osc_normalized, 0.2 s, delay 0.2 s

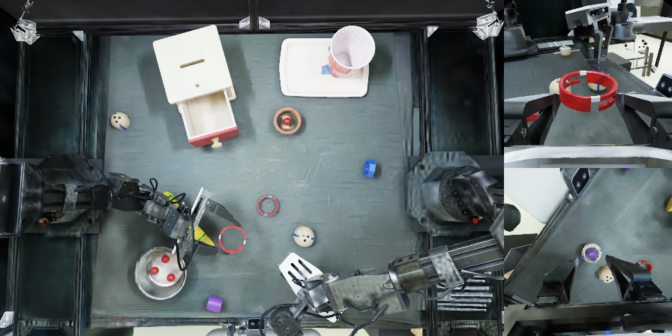R -193 -99 74, -17 18 -97, 72 69 0, 55. L -95 51 103, -42 -90 -14, -91 42 0, 56. Camera 3 -6 849, 8 1 -100, 0 -100 -1

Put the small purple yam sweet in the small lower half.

[-0.006, 0.001, -0.028, 0.003, 0.003, 0.001, -0.47, 0.000, 0.000, 0.000, 0.000, 0.000, 0.000, 0.47]
